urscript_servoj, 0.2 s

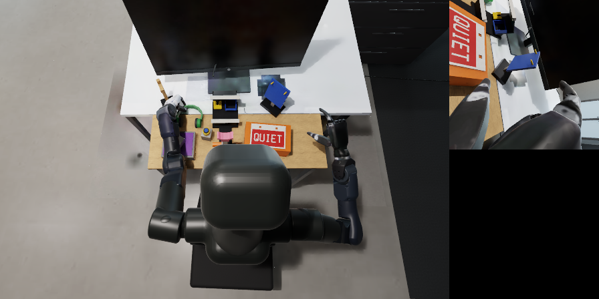R joints 4 -44 -15 -22 -14 -9 -3, 392 -327 247, 73 58 -38, 57 -20 79, 93, tips 18 66 175, 19 174 184, 0 92 117, -19 97 119, -36 103 117. L joints -46 13 19 35 73 8 -48, 589 231 10, 8 -53 -84, 93 34 -13, 7, tips -2 102 160, -1 132 172, 10 97 113, 24 100 112, 41 104 109. Camera -16 19 1138, 31 1 -95, 0 -100 -1
servoj([0.0629, -0.7685, -0.2560, -0.3756, -0.2369, -0.1534, -0.0605]) # right
rq_move(14) # right
set_thumb([0.018, 0.066, 0.175]) # right
set_index([0.019, 0.174, 0.184]) # right
set_middle([0.000, 0.092, 0.117]) # right
set_ring([-0.019, 0.097, 0.119]) # right
set_little([-0.036, 0.103, 0.117]) # right
servoj([-0.8099, 0.2187, 0.3271, 0.6151, 1.2661, 0.1455, -0.8309]) # left
rq_move(237) # left
set_thumb([-0.002, 0.102, 0.160]) # left
set_index([-0.001, 0.132, 0.172]) # left
set_middle([0.010, 0.097, 0.113]) # left
set_ring([0.024, 0.100, 0.112]) # left
set_little([0.041, 0.104, 0.109]) # left

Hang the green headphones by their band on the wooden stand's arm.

rq_move(17) # right
set_thumb([0.019, 0.066, 0.175]) # right
set_index([0.019, 0.175, 0.184]) # right
servoj([-0.8121, 0.2182, 0.3277, 0.6104, 1.2669, 0.1490, -0.8355]) # left
rq_move(255) # left
